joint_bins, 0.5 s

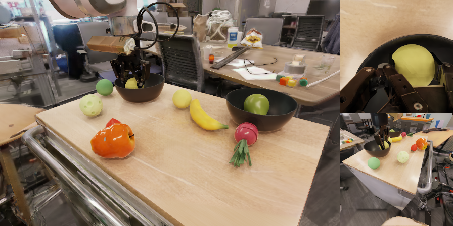R joints 26 23 -16 -108 6 130 -4, 620 112 49, 1 -3 -100, -18 98 -3, 49. Camera 207 -385 292, 68 57 -47, 63 -78 -3

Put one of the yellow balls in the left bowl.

128 131 128 127 129 133 127 192
